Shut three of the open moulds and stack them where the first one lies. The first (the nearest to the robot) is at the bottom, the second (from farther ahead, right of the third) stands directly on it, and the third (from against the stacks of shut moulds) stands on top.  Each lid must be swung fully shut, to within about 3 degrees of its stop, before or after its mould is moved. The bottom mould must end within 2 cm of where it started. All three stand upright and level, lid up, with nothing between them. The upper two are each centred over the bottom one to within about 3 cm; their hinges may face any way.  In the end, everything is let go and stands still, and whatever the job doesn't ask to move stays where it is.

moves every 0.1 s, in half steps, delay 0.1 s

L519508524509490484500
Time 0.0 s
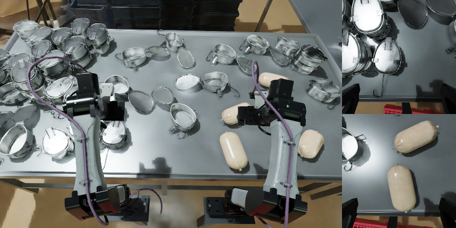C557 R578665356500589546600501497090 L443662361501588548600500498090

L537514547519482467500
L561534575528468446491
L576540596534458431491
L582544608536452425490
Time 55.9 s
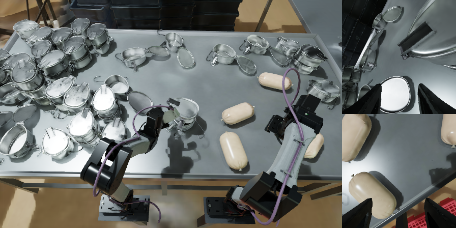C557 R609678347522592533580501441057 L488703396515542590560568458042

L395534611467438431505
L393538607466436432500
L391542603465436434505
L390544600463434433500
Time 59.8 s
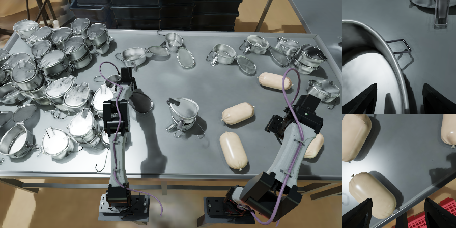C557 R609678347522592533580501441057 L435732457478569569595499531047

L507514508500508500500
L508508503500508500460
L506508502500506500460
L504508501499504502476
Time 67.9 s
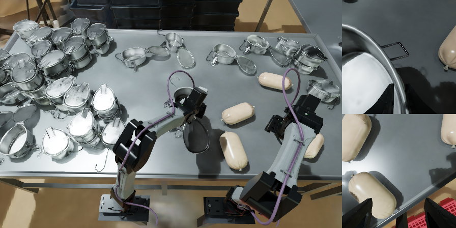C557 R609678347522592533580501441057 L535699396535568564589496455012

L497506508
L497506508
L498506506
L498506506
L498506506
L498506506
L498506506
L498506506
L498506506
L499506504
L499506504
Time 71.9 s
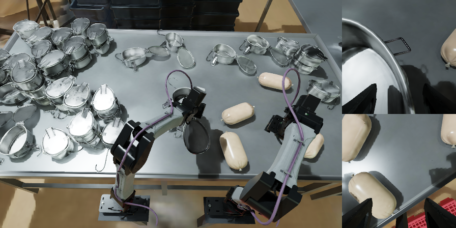C557 R609678347522592533580501441057 L531695392532571563591496459051

L470368433554548515500
L485384449572560511500
L493420455576566512500
L498432459578566513500
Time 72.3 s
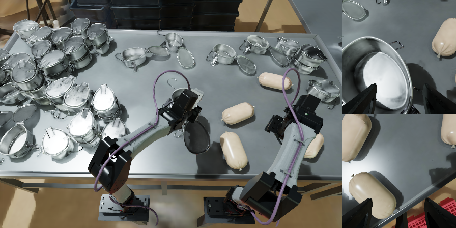C557 R609678347522592533580501441057 L526683381544558568578512439051

L493434460580564512505
L489428457583564512505
L490428453586564512500
L491432448586564512500
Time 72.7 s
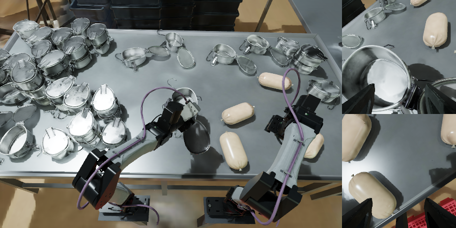C557 R609678347522592533580501441057 L521684374562541567554540426055

L491440446586566512500
L490448443586566512500
L489454437588566513500
L490458433588568513500
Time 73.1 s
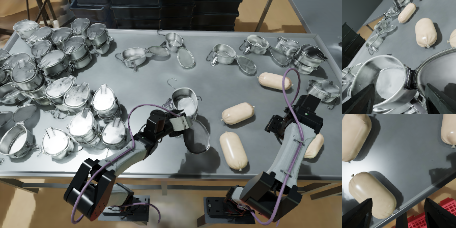C557 R609678347522592533580501441057 L517686368575529559533562429055

L488470432585568513500
L488482432582568514500
L488492429581568515500
L486500428579568514500
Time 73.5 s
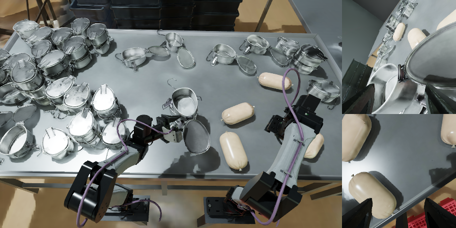C557 R609678347522592533580501441057 L511688360589518541507585449055

L484510431566562515500
L483520432555556513500
L489506452543540509500
L493496472531524505500
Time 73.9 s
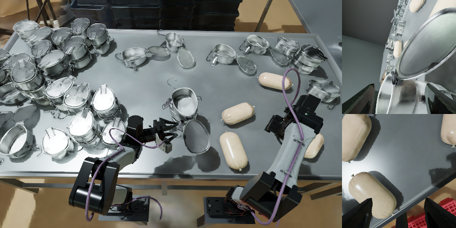C557 R609678347522592533580501441057 L508690355595515526494595469055

L498492483519514502500
L501492488512508501500
L502492491509506502500
L502492491507506500500
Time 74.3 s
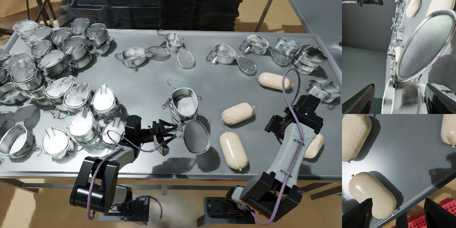C557 R609678347522592533580501441057 L508690354596514524492596475055

L502492491504504501500
L502492491504504501500
L502492491504504501500
L502492491504504501500
L500492493504504501500
L502492491
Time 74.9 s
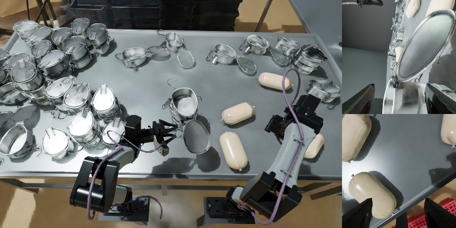C557 R609678347522592533580501441057 L508690354596514523491597475055

L500490493
L500490493
L502490494
L502488494
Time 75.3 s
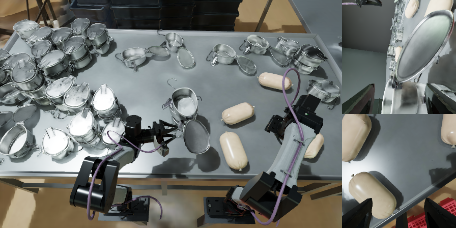C557 R609678347522592533580501441057 L508691354596514523491597476055

L502488494
L506494489508508499500
L509502484514512498500
L513516482518514496500
L514530481520516497500
L517534488517512498500
L519526494517510498500
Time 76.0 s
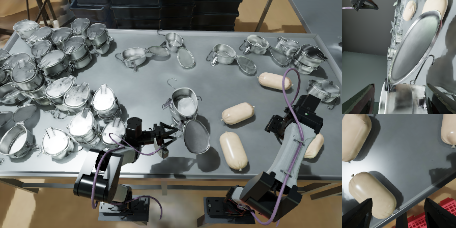C557 R609678347522592533580501441057 L509698353597514519491597479055

L532512511515502496500
L543504527511494496500
L559496531508490496500
L568490536505488496500
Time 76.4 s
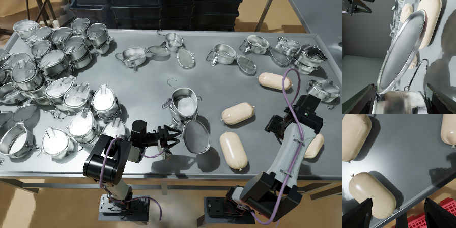C557 R609678347522592533580501441057 L514702353598513517490597480055

L559478529497490498500
L546472519487492500500
L524462511480492500495
L512452504476494499495
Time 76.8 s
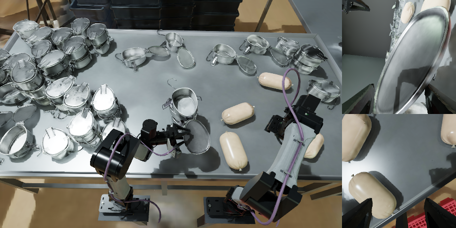C557 R609678347522592533580501441057 L523701355597514518490597476054

L503440502474494498490
L502432504474496495492
L501424506472496491488
L499422504470498490492
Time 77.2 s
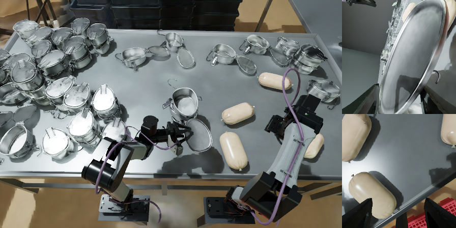C557 R609678347522592533580501441057 L523693355597516518492592461039

L498420499466500489490
L497416498461502489493
L494412505446500485494
L492414514430498483500
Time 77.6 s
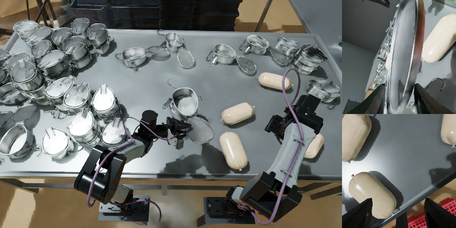C557 R609678347522592533580501441057 L522685356597516517496584445030

L492426524415496484500
L491438533406494482500
L490444537403492483500
L487452540402492482500
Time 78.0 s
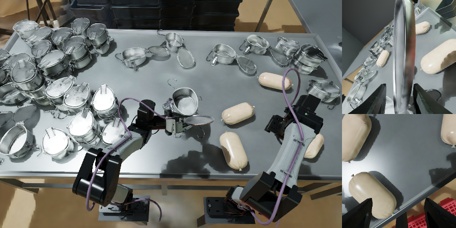C557 R609678347522592533580501441057 L520676363598515516505555416029

L488460543403492483495
L487462545403490483495
L487466548405490484500
L487470548405490484500
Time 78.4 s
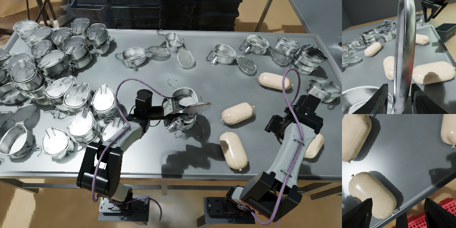C557 R609678347522592533580501441057 L518672372598514516515504401025

L487480550406490485500
L486488552405490487500
L489496549414490491500
L491500546422492494500
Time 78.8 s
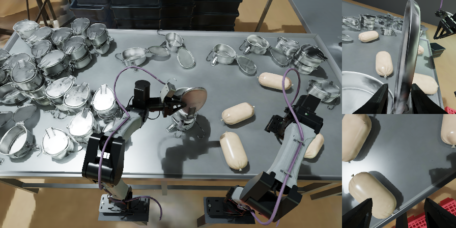C557 R609678347522592533580501441057 L516671381597515516521465409025

L492504541431492499504
L491510538436490499500
L490512537439488502505
L491514538440486503500
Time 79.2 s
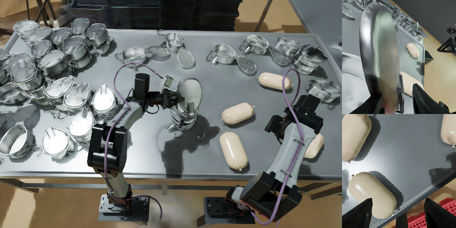C557 R609678347522592533580501441057 L514675389596521516526436427029

L488526546435480504500
L485538551431474506500
L481548548424470506500
L482550544419470505500
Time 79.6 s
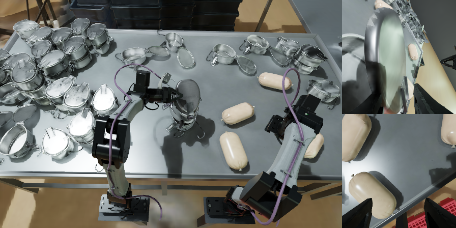C557 R609678347522592533580501441057 L512683396594530517534416457030

L453502510448486499500
L425452477478502493500
L400418460499508492508
L397400454510512490507
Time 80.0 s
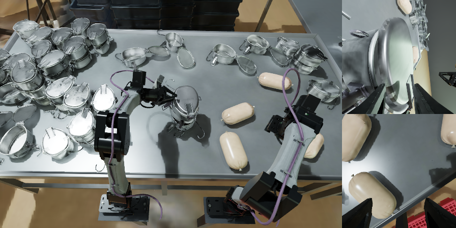C557 R609678347522592533580501441057 L501686399592535517538409483034

L416406452509512492512
L435422454503510492509
L459442465505508496508
L476458479506506499500
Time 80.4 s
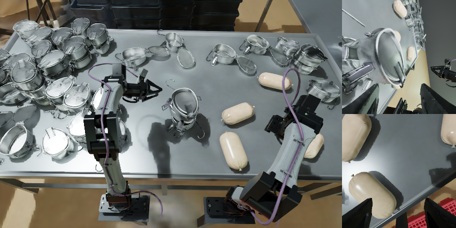C557 R609678347522592533580501441057 L486674397593533518537409479048

L492476484503504500500
L501482488
L503488490
L502488491
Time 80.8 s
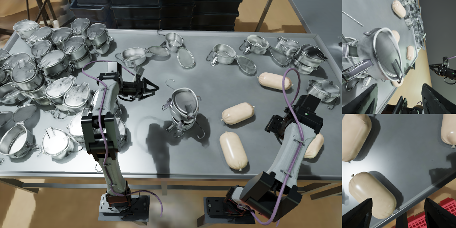C557 R609678347522592533580501441057 L486673396592533518537410478048

L502488491
L503488492
L503488492504504498500
L503488492
L503488492
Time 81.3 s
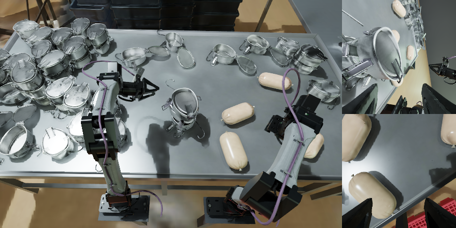C557 R609678347522592533580501441057 L486673396592533518537410478048

L503488492
L502488494
L502486494
L502488494
L502486494
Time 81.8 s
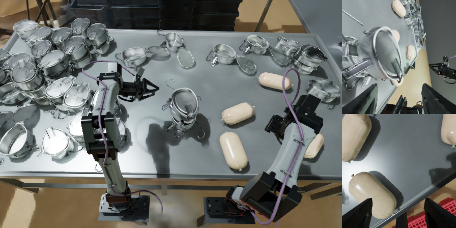C557 R609678347522592533580501441057 L486673396593534518537410478048

L502486494
L502486494
L504486495
L504486495
L502486497
L502486497
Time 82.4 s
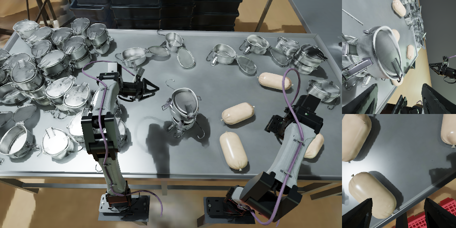C557 R609678347522592533580501441057 L486673396593534518537410478048

L502488497
L502488497
L502488497
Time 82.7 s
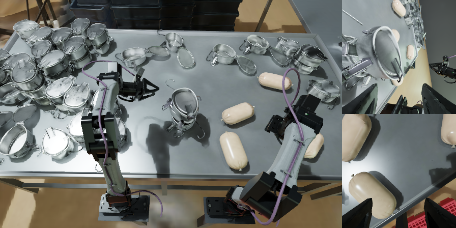C557 R609678347522592533580501441057 L486673396593534518537410477048

done
